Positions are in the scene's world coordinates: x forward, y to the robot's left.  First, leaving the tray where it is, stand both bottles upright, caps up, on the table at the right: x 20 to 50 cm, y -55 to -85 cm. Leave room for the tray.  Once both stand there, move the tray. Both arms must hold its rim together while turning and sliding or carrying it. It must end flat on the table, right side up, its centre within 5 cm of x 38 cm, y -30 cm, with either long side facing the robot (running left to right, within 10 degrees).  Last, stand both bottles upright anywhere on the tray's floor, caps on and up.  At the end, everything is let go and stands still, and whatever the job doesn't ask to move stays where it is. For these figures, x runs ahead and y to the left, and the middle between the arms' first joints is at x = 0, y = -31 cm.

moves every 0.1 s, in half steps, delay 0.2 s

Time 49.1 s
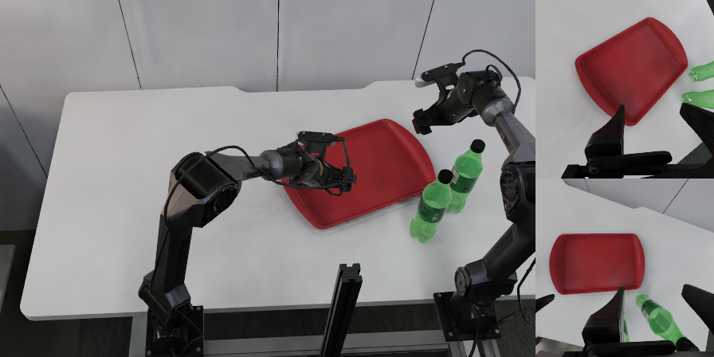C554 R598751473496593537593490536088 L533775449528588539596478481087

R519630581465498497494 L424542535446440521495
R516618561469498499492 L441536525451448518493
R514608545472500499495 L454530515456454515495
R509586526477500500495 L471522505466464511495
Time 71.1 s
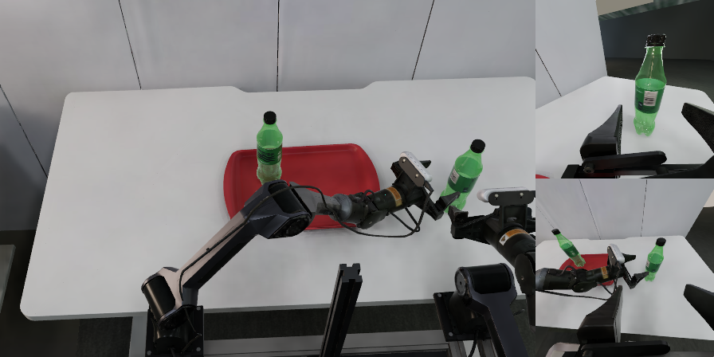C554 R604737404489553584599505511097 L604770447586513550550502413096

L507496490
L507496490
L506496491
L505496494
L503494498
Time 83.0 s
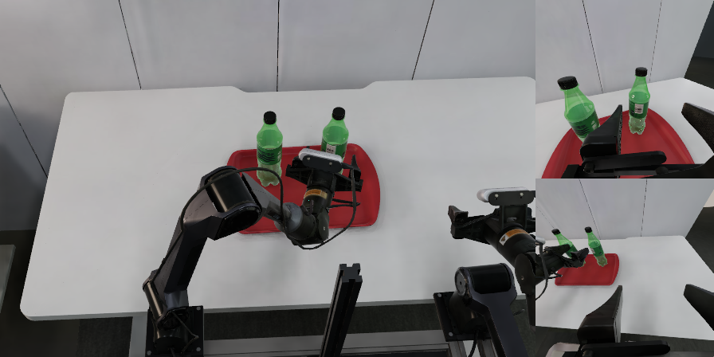C554 R604737404489553584599505511097 L536753452523515596597501476097

hold
hold
hold
hold
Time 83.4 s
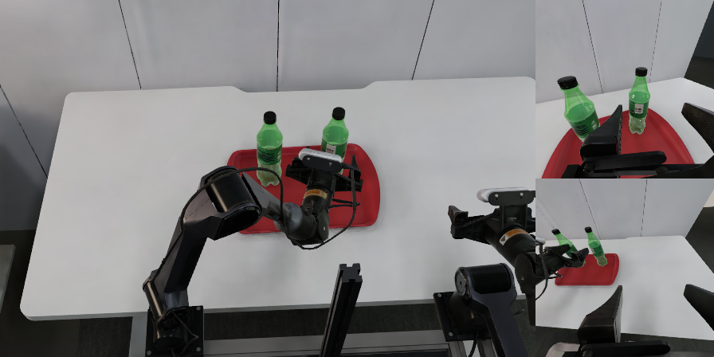C554 R603737404489553584599505511097 L536753452523515596597501476097

hold
hold
hold
hold
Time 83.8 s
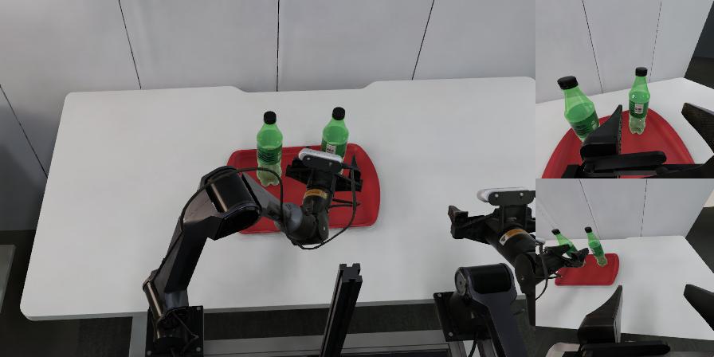C554 R604737404489553584599505511097 L536753452523515596597501476097

hold
hold
hold
hold
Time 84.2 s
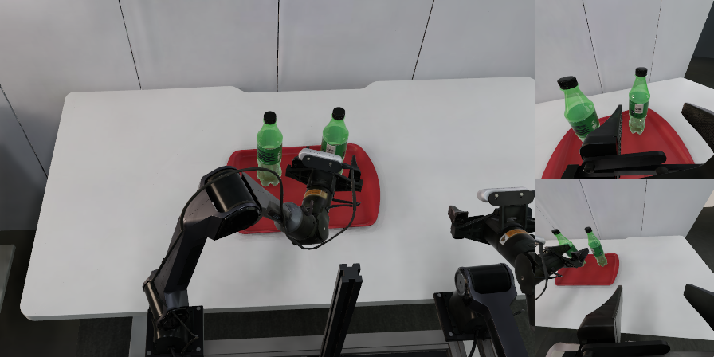C554 R604737404489553584599505511097 L536753452523515596597501476097

done
